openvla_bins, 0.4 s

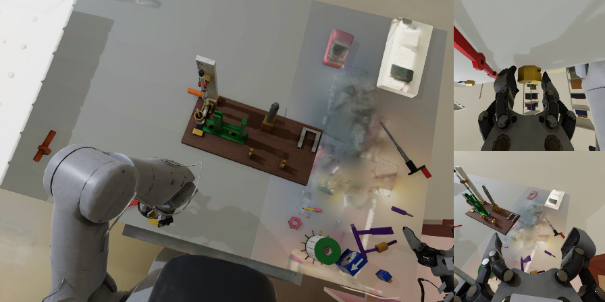R 465 161 693, -12 -88 46, 99 -13 1, 121. L -228 215 984, -39 51 77, 65 74 -16, 48. Camera 1031, 0 -21 -98

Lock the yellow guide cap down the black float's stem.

128 128 128 128 128 128 255 138 100 104 127 137 170 6
